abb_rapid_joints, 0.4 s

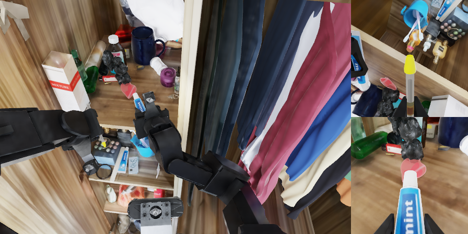R joints -52 5 54 -119 -6 -44 80, 453 43 430, 89 40 -23, 41 -91 -1, 28. L joints -4 -170 8 132 21 -1 7, 345 155 469, 59 -24 -77, -16 90 -40, 6. Camera -70 -10 983, 66 -6 -75, -6 -100 3
T_ROB_R: MoveAbsJ [-52.3,4.5,54.2,-118.6,-6.0,-44.1,79.6], vmax, fine, tool0;
T_ROB_R: g_MoveTo 28.3;
T_ROB_L: MoveAbsJ [-4.4,-170.3,7.8,131.7,21.0,-1.3,7.4], vmax, fine, tool0;
T_ROB_L: g_MoveTo 6.1;

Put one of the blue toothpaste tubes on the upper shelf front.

T_ROB_R: MoveAbsJ [-54.5,5.1,55.2,-115.6,-8.7,-45.6,78.6], vmax, fine, tool0;
T_ROB_R: g_MoveTo 18.0;
T_ROB_L: g_MoveTo 1.8;
